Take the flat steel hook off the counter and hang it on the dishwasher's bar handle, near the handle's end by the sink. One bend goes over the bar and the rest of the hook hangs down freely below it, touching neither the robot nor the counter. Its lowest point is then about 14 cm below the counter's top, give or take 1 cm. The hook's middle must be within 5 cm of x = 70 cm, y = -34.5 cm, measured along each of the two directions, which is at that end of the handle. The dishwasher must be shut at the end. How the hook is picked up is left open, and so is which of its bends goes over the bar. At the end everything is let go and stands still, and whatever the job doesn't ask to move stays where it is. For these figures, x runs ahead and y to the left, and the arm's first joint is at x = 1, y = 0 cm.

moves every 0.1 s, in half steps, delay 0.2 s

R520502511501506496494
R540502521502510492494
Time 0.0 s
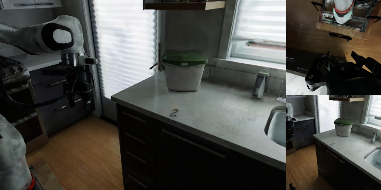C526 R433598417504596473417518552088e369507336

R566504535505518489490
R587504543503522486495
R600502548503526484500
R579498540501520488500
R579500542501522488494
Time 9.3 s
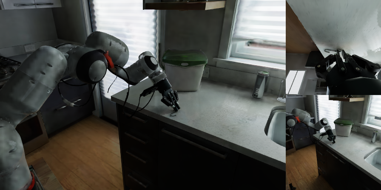C526 R543634476550576458562502578018e443546411

R501518504
R498518502
R500500500500500500500
hold
hold
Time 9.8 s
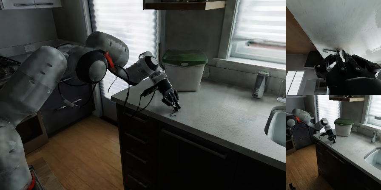C526 R544634477550576459562501579018e443547411

hold
R500500500500500500483
R500500500500500500483
R498500498500500500486
R497500495
R497500495
R497500495
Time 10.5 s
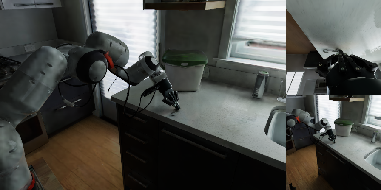C526 R544634478551576460561500579003e443547411

R497500495
R497500495
R497500495
R497500495
R497500495
R497500495
R497500495
R497500495
R497500495
R497500495
R497500495
R497500495
R497500495
R496488491492496500498
R492476488486492499498
R491458474474482498498
R492438463466472497498
R494424443460466495498
R495414427459464493498
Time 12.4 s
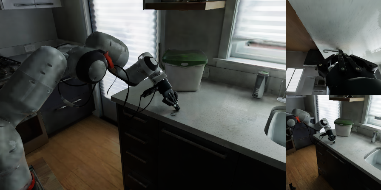C526 R544633475553572456557508582003e442545411

R495418411460466493498
R493426402460466495498
R491440420470470498498
R493452421474470498498
R495460419474470498498
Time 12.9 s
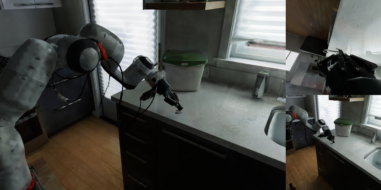C526 R545625460563558449543528586003e438535407

R499464418474470496498
R500472414474470498498
R503478413476470499498
R503482411476470499498
R505490411476472499498
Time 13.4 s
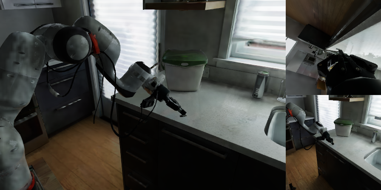C526 R546623444572547448533543584003e434527401

R505496413476472499498
R506500415476472499498
R502494445485478501498
R503500447486478499498
R507506448484476497498
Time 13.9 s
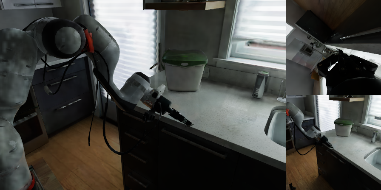C526 R549626425579537450522559578003e433522396

R513512441480476496498
R516526436478474497498
R519536439476474497498
R521536451480476498498
R523548460476474497498
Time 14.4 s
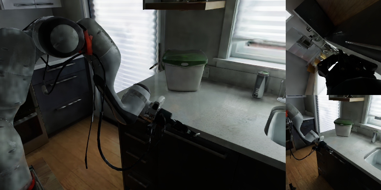C526 R551631412585527455514571569003e435523394

R528556465472472496498
R525544479479478495498
R528548484475476494498
R533552491469474491498
R537558498465470490498
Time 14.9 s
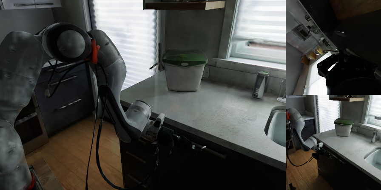C526 R555642402591519464506582557003e440529396

R540564503463470490498
R543564518461468492498
R547560529461468490498
R547552539459466489498
R545544547459468491498
